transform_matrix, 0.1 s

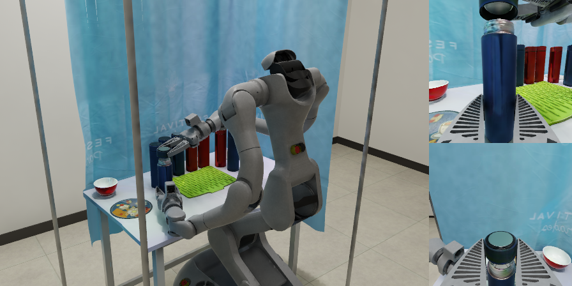R 417 237 244, -2 97 -24, 100 2 0, 65. L 415 244 70, 89 -45 -6, -45 -89 -1, 65. Camera -1006 1162 897, 72 -61 -34, -65 -76 0
right matrix: -0.005 1.000 -0.018 0.417 0.241 0.018 0.970 0.237 0.971 0.000 -0.241 0.244; gripper: 0.065
left matrix: 0.052 -0.454 0.889 0.415 -0.035 -0.891 -0.453 0.244 0.998 -0.008 -0.062 0.070; gripper: 0.065

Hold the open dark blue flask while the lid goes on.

right matrix: -0.004 1.000 -0.016 0.418 0.242 0.017 0.970 0.237 0.970 0.000 -0.242 0.241; gripper: 0.024
left matrix: 0.053 -0.454 0.889 0.414 -0.035 -0.891 -0.453 0.244 0.998 -0.007 -0.064 0.070; gripper: 0.023
